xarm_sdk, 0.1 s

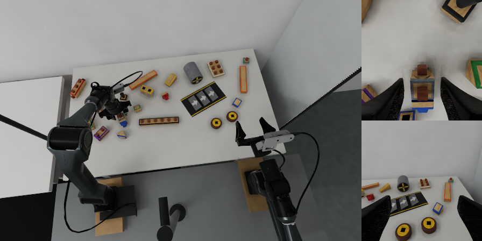R 196 -276 201, 99 10 -13, 9 -99 -8, 94. L 356 264 37, 2 0 -100, 34 -94 0, 53. Camera -46 -5 908, 37 -2 -93, -9 -100 -2
right.set_servo_cartesian([195.8, -275.8, 201.3, -146.8, -81.1, -27.4])
right.set_gripper_position(850)
left.set_servo_cartesian([355.5, 263.7, 37.3, 179.8, -1.0, 19.6])
left.set_gripper_position(482)

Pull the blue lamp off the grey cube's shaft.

left.set_servo_cartesian([354.6, 263.5, 21.7, 179.7, -0.7, 19.4])
left.set_gripper_position(470)
